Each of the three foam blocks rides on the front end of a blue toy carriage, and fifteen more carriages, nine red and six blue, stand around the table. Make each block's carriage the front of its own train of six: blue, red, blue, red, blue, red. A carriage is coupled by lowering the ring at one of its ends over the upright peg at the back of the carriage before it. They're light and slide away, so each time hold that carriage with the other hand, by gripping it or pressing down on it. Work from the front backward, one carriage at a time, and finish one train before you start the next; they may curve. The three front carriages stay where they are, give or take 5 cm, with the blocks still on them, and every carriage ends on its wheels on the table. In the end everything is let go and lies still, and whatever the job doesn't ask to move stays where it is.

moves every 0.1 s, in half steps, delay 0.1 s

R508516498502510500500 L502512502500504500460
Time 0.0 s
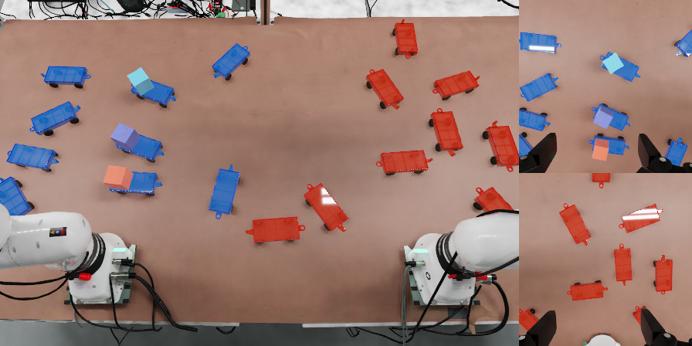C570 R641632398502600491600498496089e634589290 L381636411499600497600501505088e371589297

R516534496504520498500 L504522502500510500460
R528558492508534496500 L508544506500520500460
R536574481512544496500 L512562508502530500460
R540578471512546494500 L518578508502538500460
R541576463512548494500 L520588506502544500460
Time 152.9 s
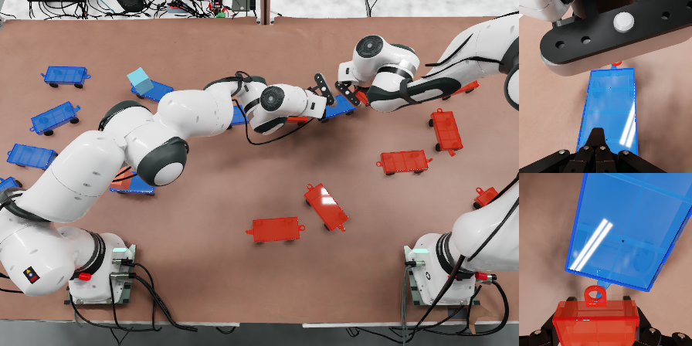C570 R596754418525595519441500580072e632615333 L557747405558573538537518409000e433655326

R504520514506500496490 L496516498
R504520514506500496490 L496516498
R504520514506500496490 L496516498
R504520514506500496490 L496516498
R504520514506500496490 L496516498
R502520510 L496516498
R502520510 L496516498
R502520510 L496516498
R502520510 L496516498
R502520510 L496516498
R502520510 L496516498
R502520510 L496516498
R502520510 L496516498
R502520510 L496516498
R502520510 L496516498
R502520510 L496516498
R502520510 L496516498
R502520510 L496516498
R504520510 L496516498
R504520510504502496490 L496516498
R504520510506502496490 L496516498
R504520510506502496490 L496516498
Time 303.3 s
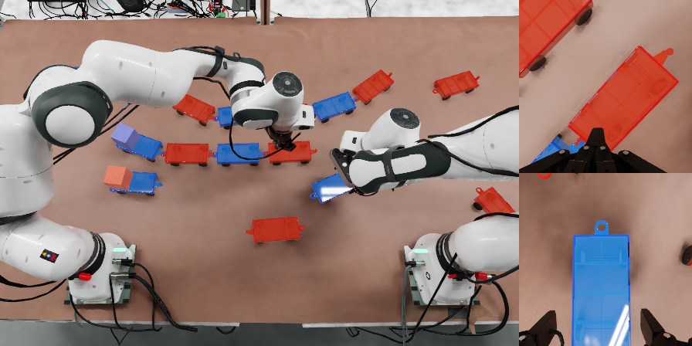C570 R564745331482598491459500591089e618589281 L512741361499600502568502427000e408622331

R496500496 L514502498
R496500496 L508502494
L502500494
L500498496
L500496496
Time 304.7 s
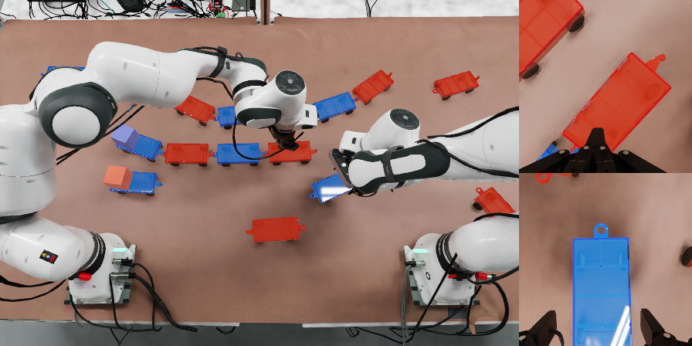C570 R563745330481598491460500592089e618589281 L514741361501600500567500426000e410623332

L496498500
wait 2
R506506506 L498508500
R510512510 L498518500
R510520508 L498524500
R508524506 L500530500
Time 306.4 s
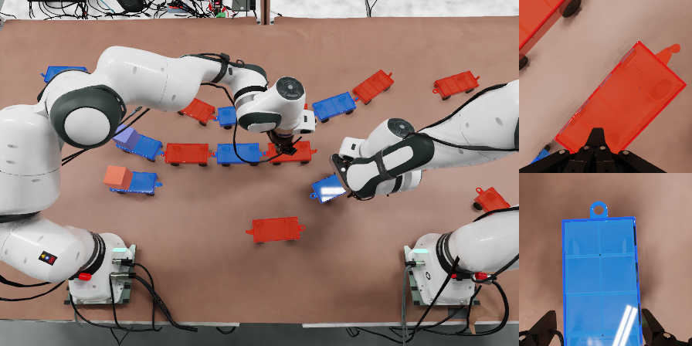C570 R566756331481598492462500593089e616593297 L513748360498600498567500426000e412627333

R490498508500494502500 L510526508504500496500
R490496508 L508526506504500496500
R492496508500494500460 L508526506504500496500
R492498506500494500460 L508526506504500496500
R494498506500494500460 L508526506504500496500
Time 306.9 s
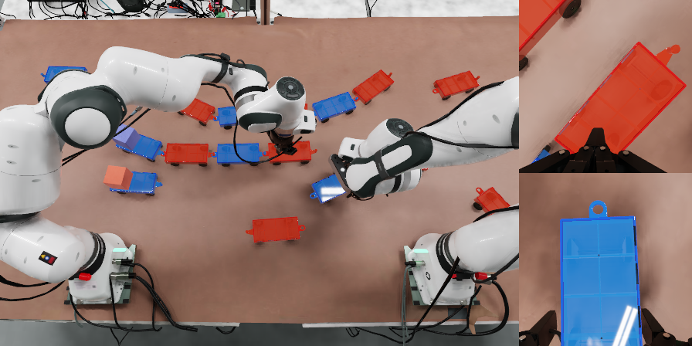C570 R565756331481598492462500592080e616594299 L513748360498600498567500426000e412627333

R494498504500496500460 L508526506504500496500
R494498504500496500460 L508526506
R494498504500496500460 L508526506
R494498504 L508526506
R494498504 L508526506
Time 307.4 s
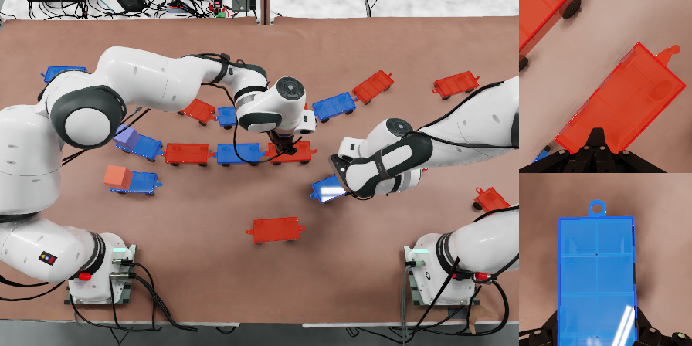C570 R565756331481598492461500592072e616594299 L513748360498600498567500426000e412627332

R494498502 L508526506
R496498502 L508526506
R498480500 L508526506
R498464500 L508526506
R500434500 L508526506
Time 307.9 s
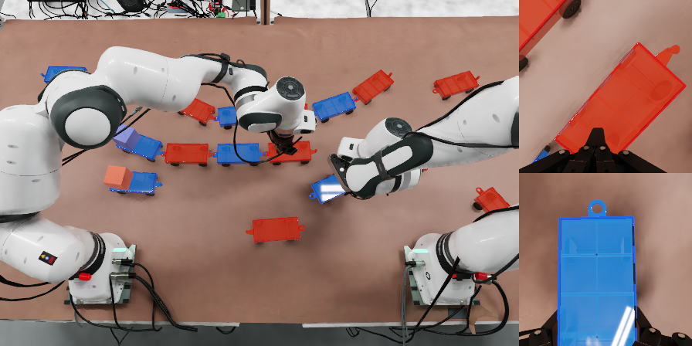C570 R564756331481598491460500592072e616593296 L513748360498600498567500426000e412627332

R502406504 L508526506
R508412506 L508526506
R514404520 L508526506
R519406530 L508526506
R523404540 L508526506
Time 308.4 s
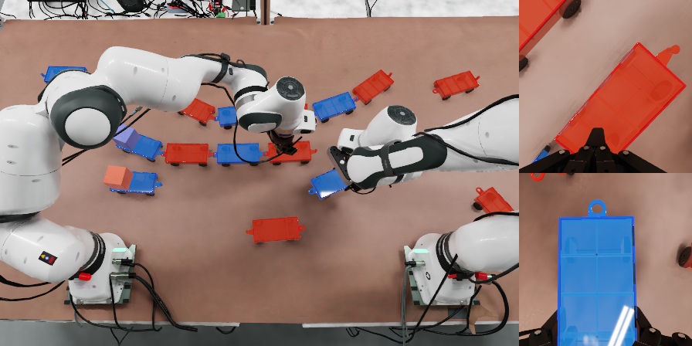C570 R563743333481598490459501591072e618589283 L513748360498600498567500426000e412627332

R519424534 L508526506
R521438552 L508526506
R521450566 L508526506
R523458582 L508526506
R519468568 L508526506
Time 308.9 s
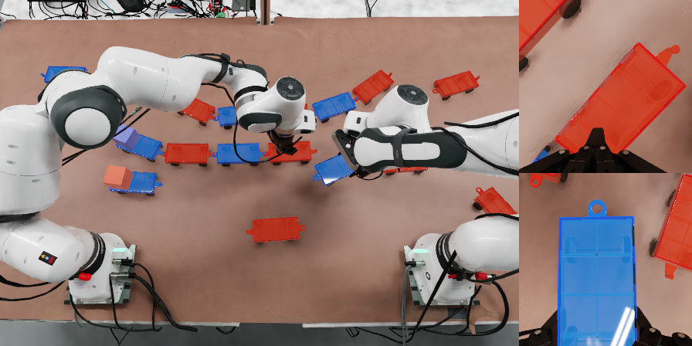C570 R565733342481598492460499592072e620588274 L513748360498600498567500426000e412627332

R515480572 L508526506
R511494576 L508526506
R509502586 L508526506
R503506570494500502490 L508526506
R501518572492502502490 L508526506
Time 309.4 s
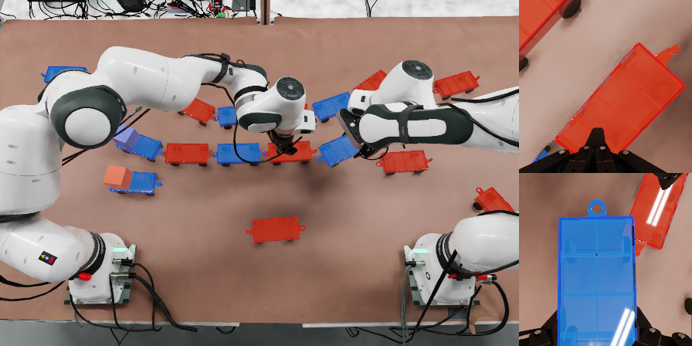C570 R569730356482598494460498591072e621588280 L513748360498600498567500426000e412627332

R503528574494500502490 L508526506
R503532578494502502490 L508526506
R501528568 L508526506
R497536550 L508526506
R495540534 L508526506
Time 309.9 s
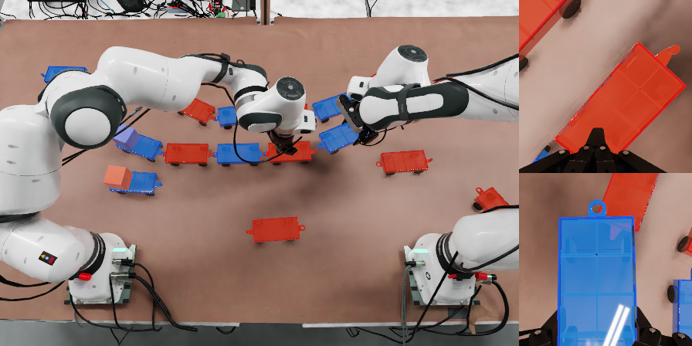C570 R570735369481598492460500592072e623592297 L513748360498600498567500426000e412627332

R494540520 L508526506
R494536514 L508526506
R496528512 L508526506
R496516512 L508526506
R496510510 L508526506
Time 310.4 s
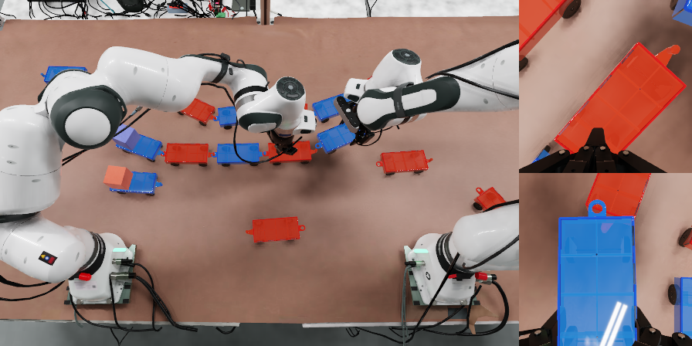C570 R570742371481598491460501592072e624595305 L513748360498600498567500426000e412627332

R496510510 L508526506
R496512508 L508526506
R496514506 L508526506
R494516506 L508526506
R494510506 L508526506
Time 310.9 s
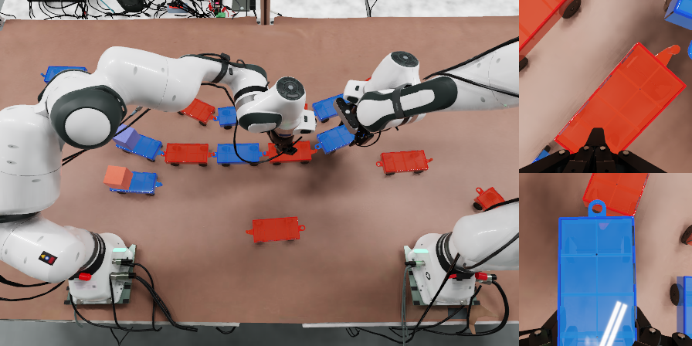C570 R571745372481598491460501592072e625596308 L513748360498600498567500426000e412627332

R494504506 L508526506
R494498506 L508526506
R494496506 L508526506
R494496506 L508526506
R494496506 L508526506
R494496506 L508526506
R494496506 L508526506
R496496506 L508526506
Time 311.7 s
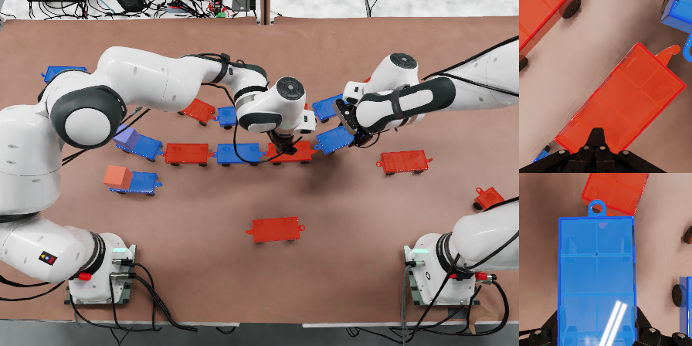C570 R570746372481598491460501592072e625597310 L513748360498600498567500426000e412627332

R496496504 L508526506
R498498502 L508526506
L508526506
L508526506
R502506504 L508526506
R506514504 L508526506
R506520504 L508526506
R504522502 L508526506
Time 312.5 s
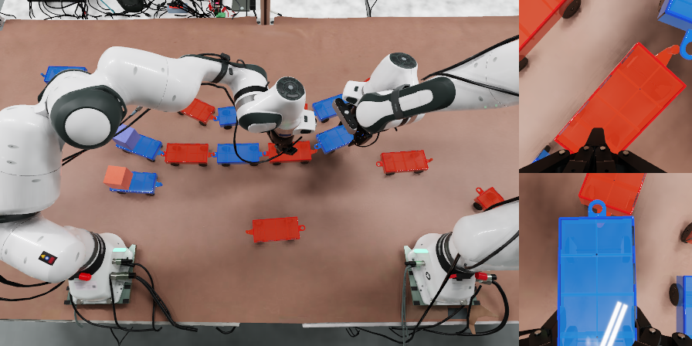C570 R571746373481598491460500592072e625597310 L513748360498600498567500426000e412627332

R502522502 L508526506
R498518500 L508526506
R498514502 L508526506
R498510502 L508526506
R498508502 L508526506
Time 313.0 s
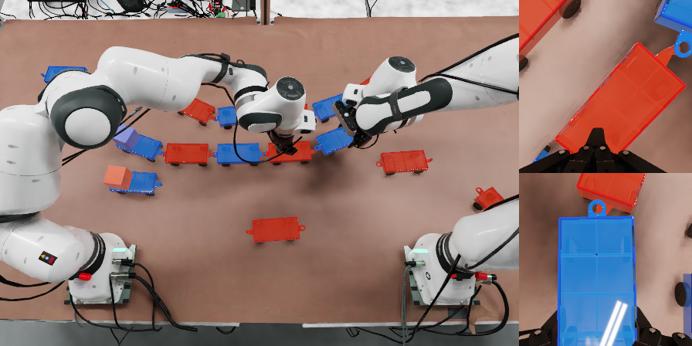C570 R571750373481598491460500592072e625599313 L513748360498600498567500426000e412627332

R498506502 L508526506
R498508502 L508526506
R498508502 L508526506
R500508500 L508526506
R500508500 L508526506
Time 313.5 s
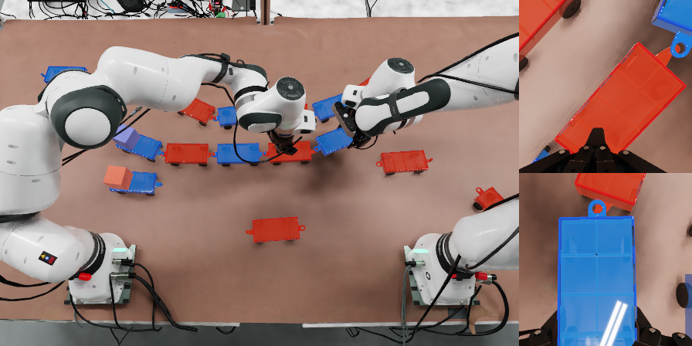C570 R571752373481598491460500592072e625600314 L513748360498600498567500426000e412627332

R500506500 L508526506
R500506502 L508526506
R500504502 L508526506
R498504502 L508526506
R498504502 L508526506
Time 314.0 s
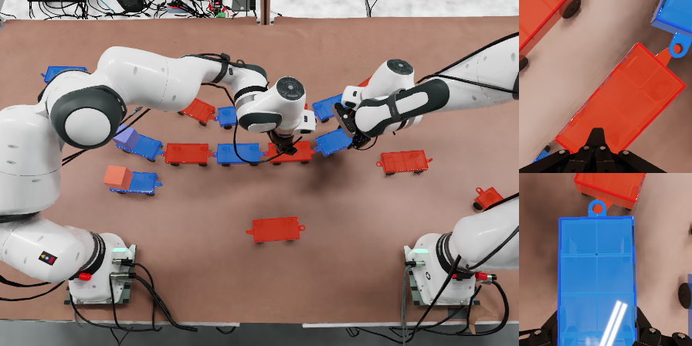C570 R571753373481598491460501592072e625600315 L513748360498600498567500426000e412627332

R498504500 L508526506
R500504500 L508526506
R500504500 L508526506
R500504502 L508526506
R500504502 L508526506
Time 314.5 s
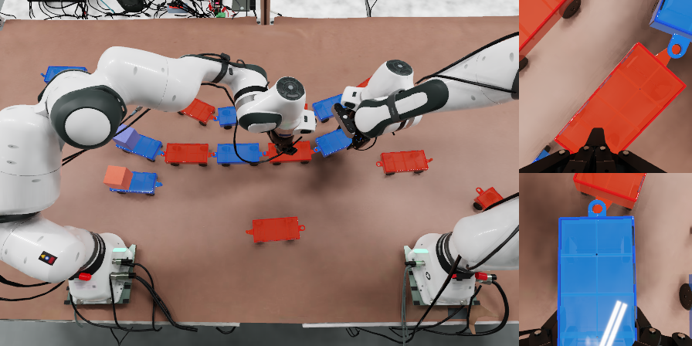C570 R571753373481598491460501592072e625601316 L513748360498600498567500426000e412627332

R500504502 L508526506
R498504500 L508526506
R498506500 L508526506
R498506500 L508526506
R500506502 L508526506
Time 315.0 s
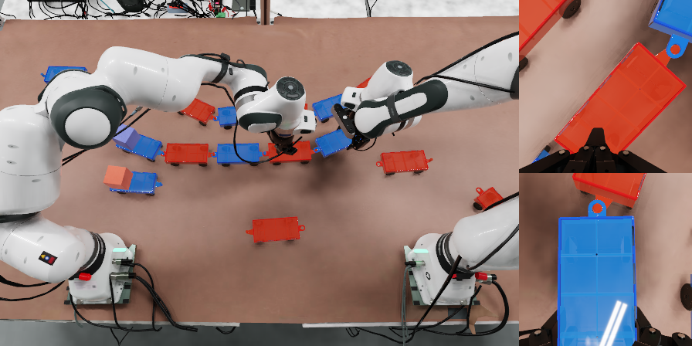C570 R571754373481598491460500592072e625601317 L513748360498600498567500426000e412627332

R500508502 L508526506
R500508502 L508526506
R500508502 L508526506
R498506500 L508526506
R498504500 L508526506
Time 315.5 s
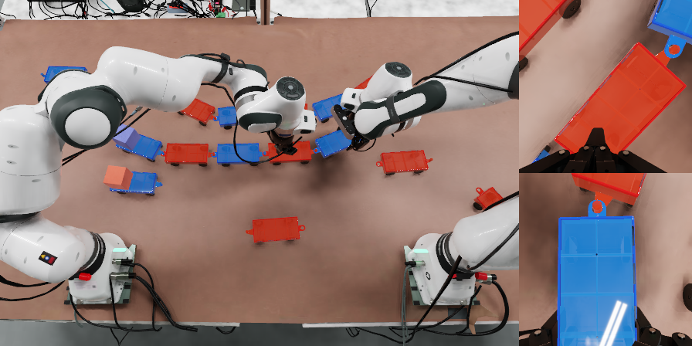C570 R571756373481598491460501592072e625602318 L513748360498600498567500426000e412627332

L508526506
L508526506
L508526506
L508526506
L508526506
L508526506
L508526506
L508526506
L508526506
L508526506
L508526506
R500500500500500500517 L508526506
R500500500500500500517 L508526506
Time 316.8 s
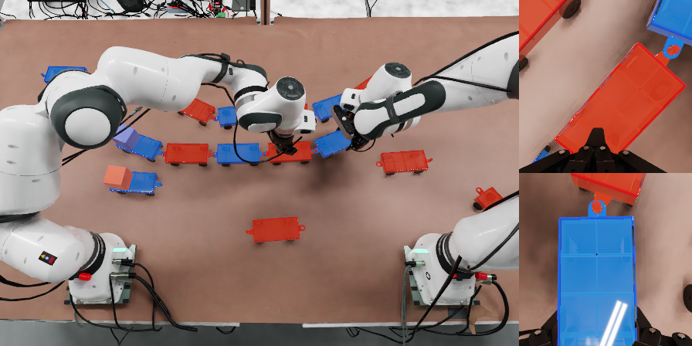C570 R571756373481598491461500592072e625602318 L513748360498600498567500426000e412627332

R500500500500500500517 L508526506
R500500500500500500513 L508526506
L508526506
L508526506
L508526506
L508526506
L508526506
L508526506
L508526506
R500486500 L508526506
R500470500 L508526506
R502442500 L508514506
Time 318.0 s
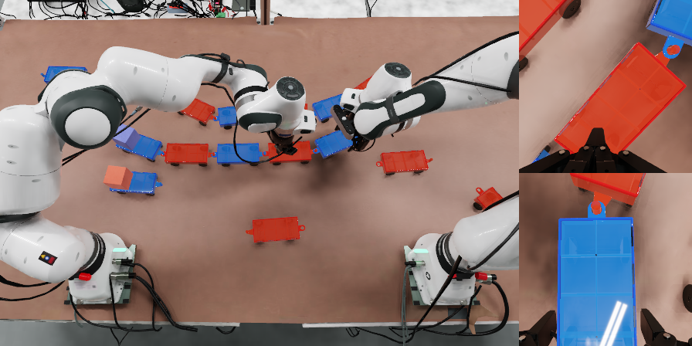C570 R571756373481598492461500592089e625601317 L513748360498600498567500426000e412627332

R504412496 L508502506
R506416492 L508500506
R544404493498508500500 L514474508504502494500
R582398493496518502500 L520446508506502494500
R608416490494522502500 L542436511508508490500
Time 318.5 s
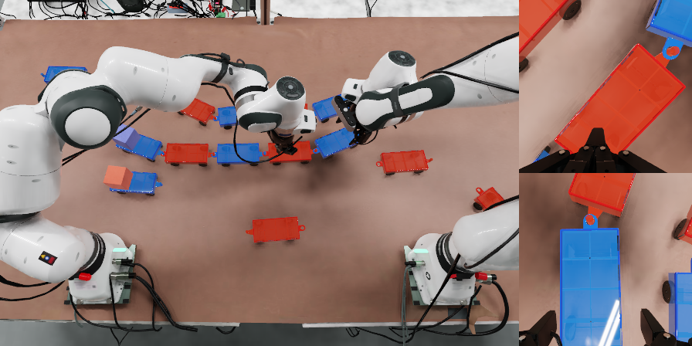C570 R572744376480598492464500593089e626597309 L514747361499600499567500426000e412627332

R620436488496520502500 L558430511512512488500
R616454482496520502500 L566434513514516488500
R584472477496514502500 L552448511512514492500
R580480477496514502500 L558458513514516490500
R582482479496516504500 L566468519514518488500
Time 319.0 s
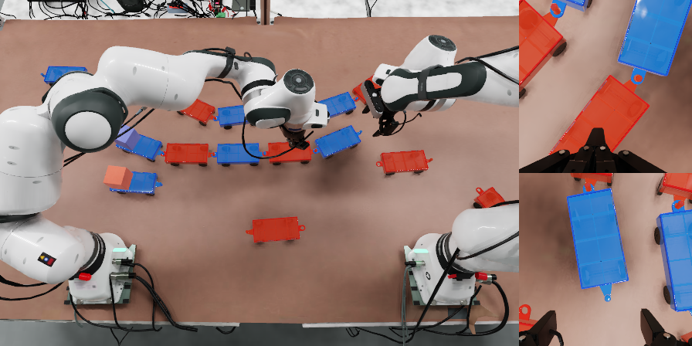C570 R591736378479598493478503598089e629592299 L525738362506600503562498421000e414627331

R594480482496518506500 L578474523516518486500
R580480483496514506500 L570484521512514486500
R582480481496516506500 L576490521512516486500
R582482477496518506500 L582494523512518484500
R590484474496520506500 L592492526514518482500
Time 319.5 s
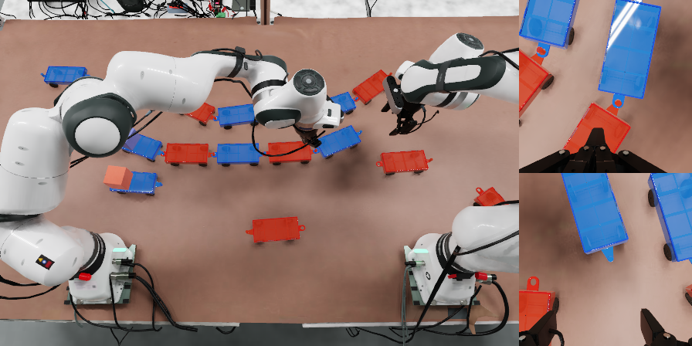C570 R606735378477597493491505599089e631591297 L537735363514599507553499415000e418631330

R574484475498516506500 L578492525512514484500
R576484473498518506500 L580490525512514484500
R576484471498518508500 L584486527512516482500
R583484467498522508500 L592482528514518480500
R569484469500516508500 L578484527512514484500
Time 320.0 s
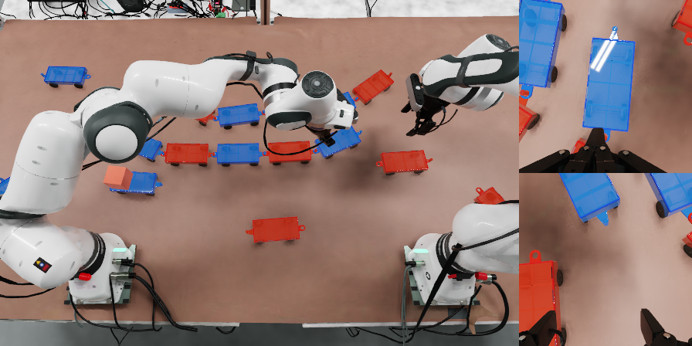C570 R621736377476597494504507600089e633590295 L550735365523597510546498411000e423637329

R569482465500518508500 L560498523510510486500
R569482459500520508500 L546510521508508488500
R577482455498522508500 L538516519508506490500
R563482459500518508500 L530512519508506492500
R563482455500520510500 L524510516506504494500
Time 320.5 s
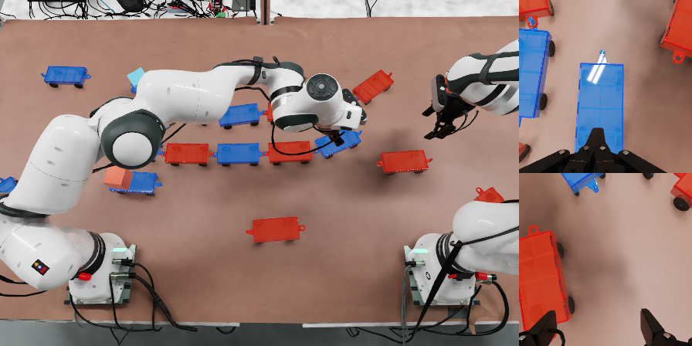C570 R636736374474596496518509598089e636590293 L558737367529595511540498408000e427644328

R561484449500522510500 L518508516506502494500
R569484443500524510500 L516508514506502494500
R553484449502518510500 L514504514506502494500
R551482443504518510500 L512498514506500494500
R551482437504520510500 L512490514506500494500
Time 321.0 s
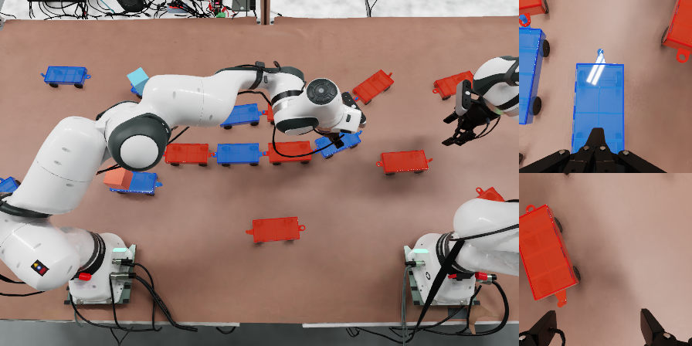C570 R652736367471596498534512593089e638589290 L559742367529595511539498408000e429648328

R557482429504524510500 L512486514506500496500
R543480439504520510500 L512484512506500496500
R539480435504520510500 L510486512506500496500
R537480431504520510500 L508486512506500496500
R543482425506524510500 L508488512506500496500
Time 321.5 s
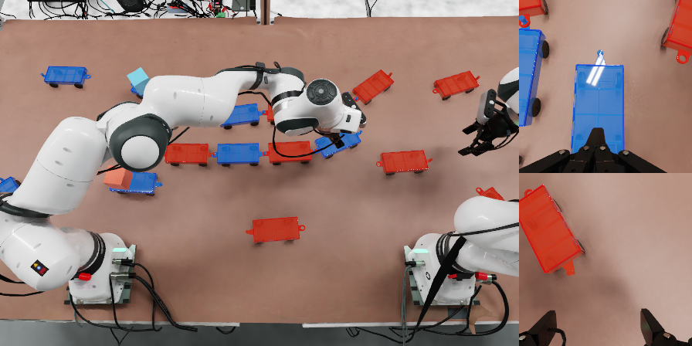C570 R663736357468595501547515587089e639588285 L560742367530595511539498408000e429648328

R531482435506518508500 L508488512506500496500
R529482431506518510500 L508488512506500496500
R527482428506520510500 L508486512506500496500
R533482419508522510500 L508486512506500496500
R525482432508518508500 L508488508
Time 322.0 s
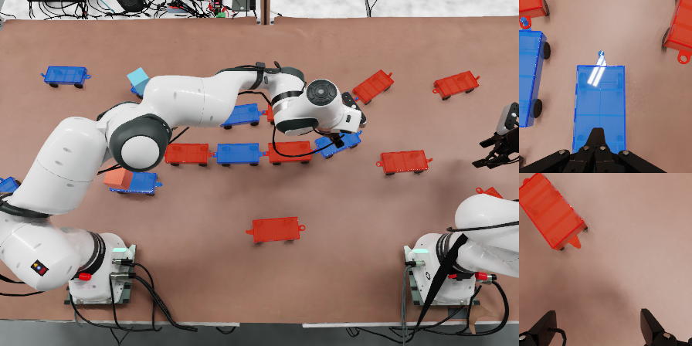C570 R672736346466594505558517580089e640588281 L560741368530595512539499408000e429648328

R523482426508518508500 L508490506
R521482424508518506500 L506490506
R525482414508520506500 L506490506
R519482428508514506500 L506490506
R519482422506514506500 L506490506
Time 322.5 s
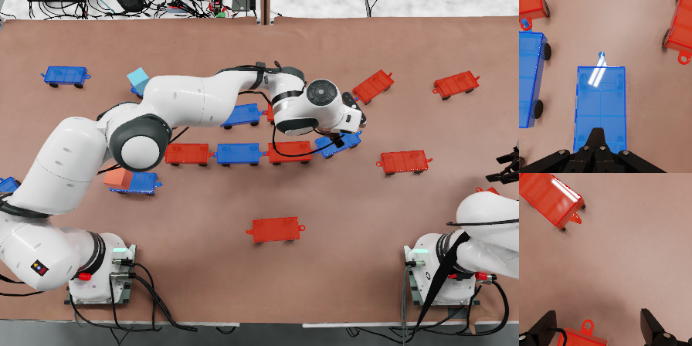C570 R680735333465593511569518570089e639587276 L560741368530595512539499408000e429648328

R519484420506514504500 L506490506
R522486412506518504500 L504492506
R513486426506514504500 L502492504
R513484424508514504500 L502494502
R513484424508514504500 L500496500
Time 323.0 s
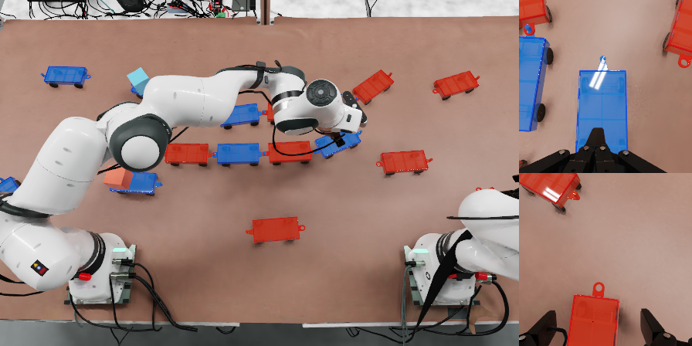C570 R688735320464592515577520560089e639587272 L561740369531594513538500408000e429648328

R515486422508514504500
R511486430508512504500
R505498446508508504500
R497506462508504502500
R494514472508502502500
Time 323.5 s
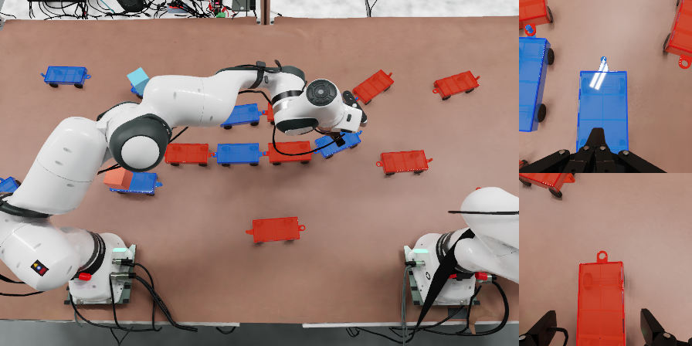C570 R693736307465591520583521551089e640587269 L561740369531594514539501408000e429648328

R494518476506500502500
R494518480
R494520486
R494522492506498500500
R494522496506498500500
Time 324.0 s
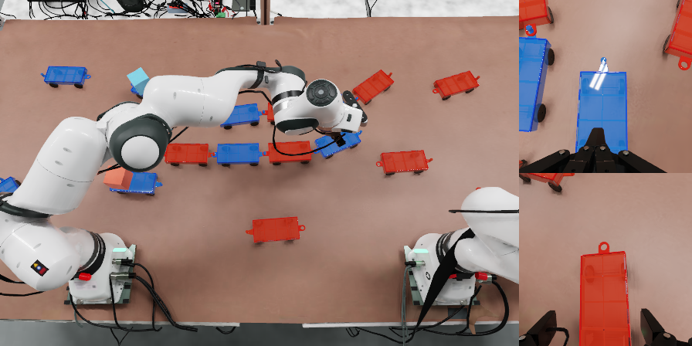C570 R693738303464591520584522550089e642587270 L561740369532594514539500408000e429648328

R494524498508498500500
R492522502508500500500
R492516504508500500500
R492510506508500502500
R492506508510500500500
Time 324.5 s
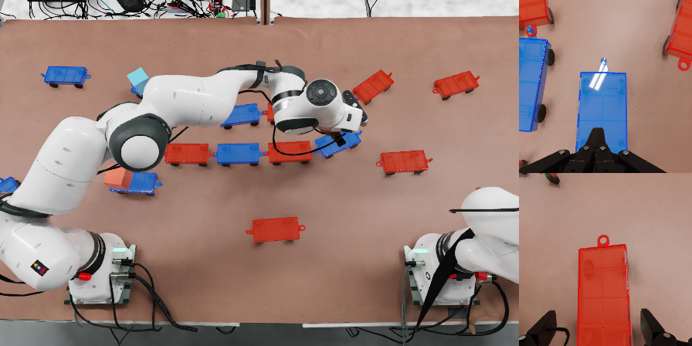C570 R693741302464591519583523550089e644588272 L561740369532594514539500408000e429648328

R494502510510500500500
R494502510510498500500 L498502498
R494502508510498500500
R494502508510500500500
R494502508510500500500
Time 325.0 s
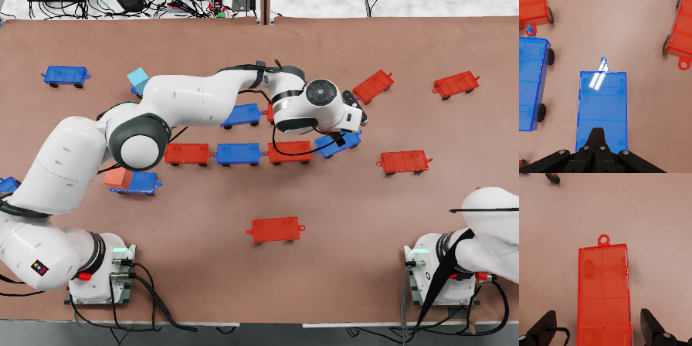C570 R693741302464591519583522550089e645588272 L561740369532594514539500408000e429648328

R494502508508500500500
R494502508508500500500
R494502508508500500500
R494502508508500500500
R494502508508500500500
R500512502508498500500 L500508498
R506522492508498500500 L500518500
R504530488 L500526500
R502532488 L500530502
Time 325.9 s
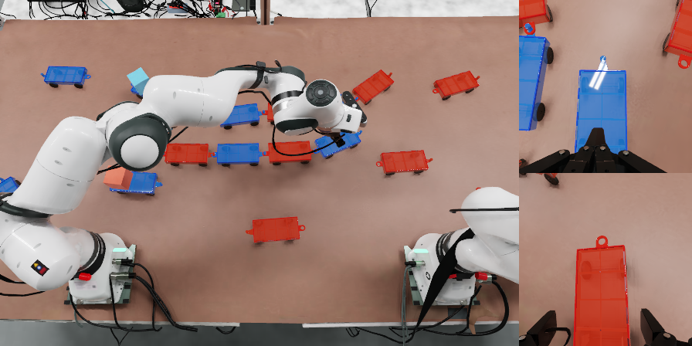C570 R693743303464591522583520551089e646588273 L561741368531594513539500408000e429648329

R498532492 L502532502
R498530496 L504530504
R498532498 L506528506
R496534498 L508526508
R496540500 L508524510
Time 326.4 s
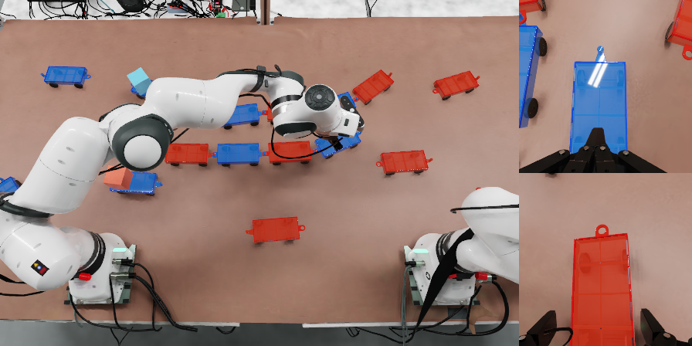C570 R693749300464591522584520551089e652589277 L560746367530595512538499408000e429650329

R494544502 L508522510
R494538504 L510520512
R496530504 L510518512
R500518508 L510518512
R502508510 L510520512
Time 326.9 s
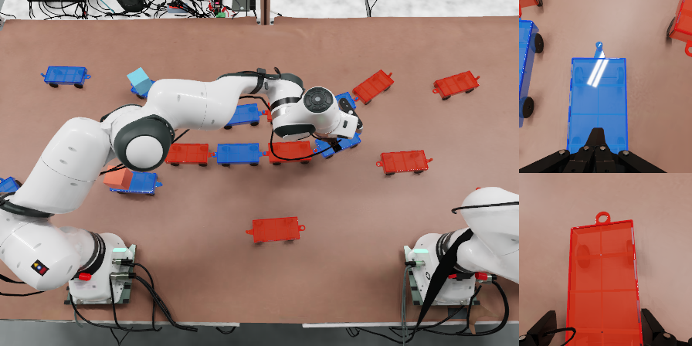C570 R691755299464591522584521551089e658591281 L560748367531594512538499408000e429652329

R504502512 L508520512
R502500512 L508520512
R502500512502498500460 L508520512
R500500512502498500460 L508520512
R500500512502498500460 L508520512
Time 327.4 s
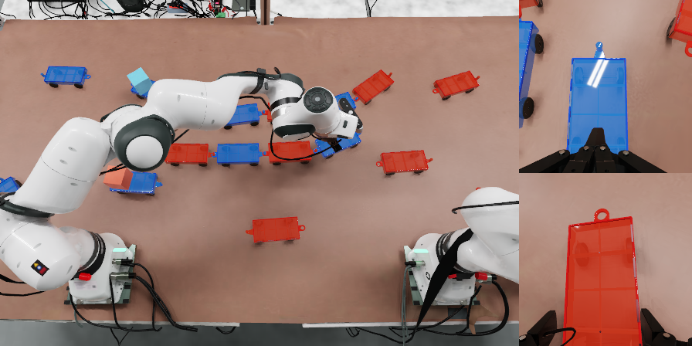C570 R692756299464591522583521551072e659592282 L560748367531594512538499408000e429652329

R500500512502498500460 L508520512
R500500510502498500460 L508520512
R500500510502498500460 L508520510
R500500510 L504520506
R500500508 L504520504
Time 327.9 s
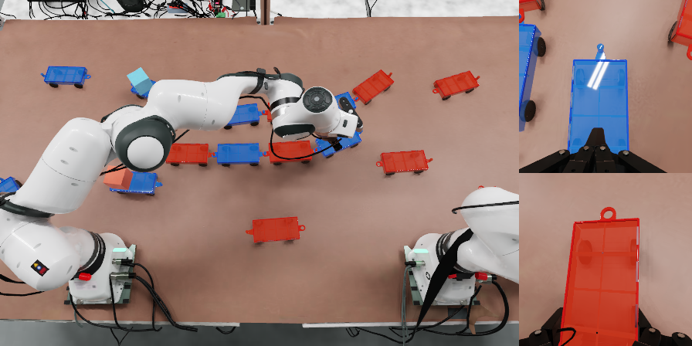C570 R692755299464591522583521551072e659592282 L560748368532594513539499408000e429652329

R500500508 L502518502
R500500506 L502518502
R504484506 L502518502
R508466504 L502518502
R506436506 L502518502
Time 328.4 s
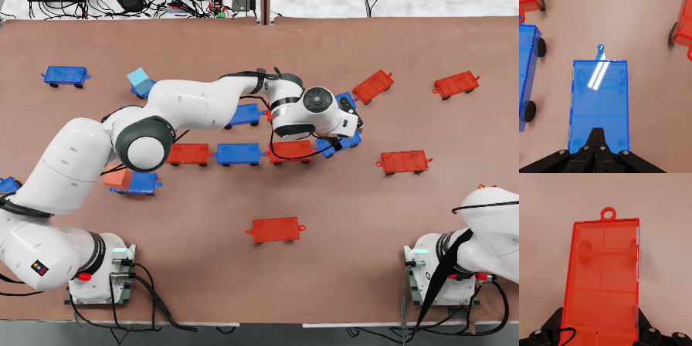C570 R693755300464591522583520552072e657591281 L561748368532594513539499408000e430652329

R502408506 L502518502
R498414506 L502518502
R482408516502498498490 L502518502
R462408523502492498490 L502518502
R446408527500486500490 L502518502
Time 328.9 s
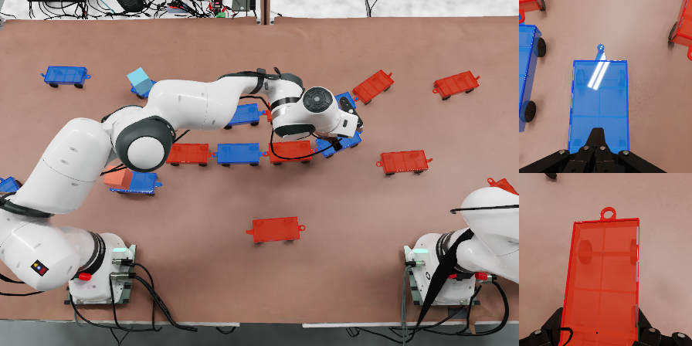C570 R694744304462590522581521555072e649589275 L561748368532594513539499408000e430652329

R450426521498490498490 L502518502
R442440529498486496490 L502518502
R433452535496482496490 L502518502
R423456543494476498490 L502518502
R437464531494480498490 L502518502
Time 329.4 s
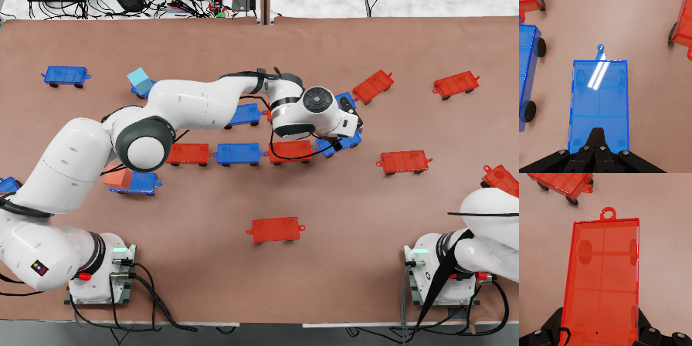C570 R685734313460589519574519565072e637587269 L561748368532594513539499408000e430652329

R439470531494480496490 L502518502
R437476533494478496490 L502518502
R429478541494476498490 L502518502
R441482533496482498490 L502518502
R439484537496482498490 L502518502
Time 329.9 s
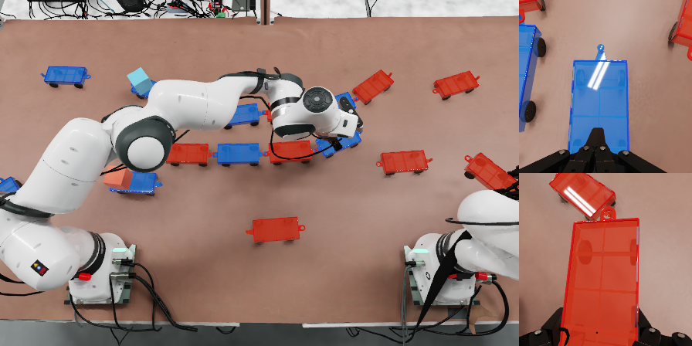C570 R674731323458590510561520576072e633587268 L561748368532594513539499408000e430652329

R437484543498482498490 L502518502
R431484553498480498490 L502518502
R445484543498484498490 L502518502
R447486547498484498490 L502518502
R447486551500482498490 L502518502
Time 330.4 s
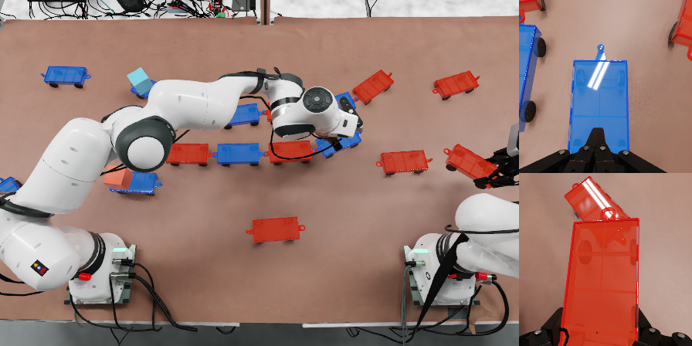C570 R664731331457590504550520584072e632587269 L561748368532594513539499408000e430652329

R443488561498480498490 L502518502
R455492549498484498490 L502518502
R453496551496482498490 L502518502
R453500555496482500490 L502518502
R445500563496478500490 L502518502
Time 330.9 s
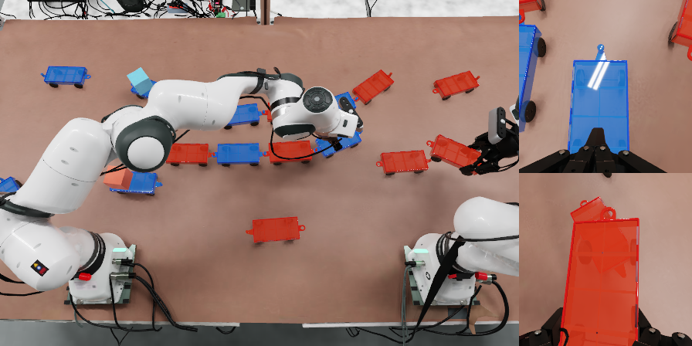C570 R652729342457590498535518592072e632587272 L561748368532594513539499408000e430652329

R457502551496484500490 L502518502
R455502555494482500490 L502518502
R455502557494482498490 L502518502
R447500565496480498490 L502518502
R457498553496484498490 L502518502
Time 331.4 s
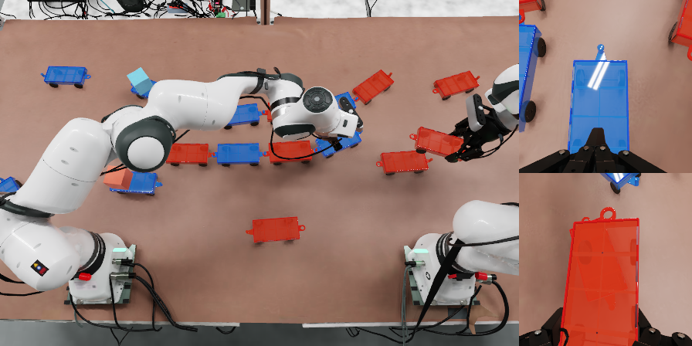C570 R642730353458591491519518596072e634587279 L561748368532594513539499408000e430652329

R455500555496484500490 L502518502
R455500557496482500490 L502518502
R449500565494478498490 L502518502
R461500553494482498490 L502518502
R459502553494482498490 L502518502
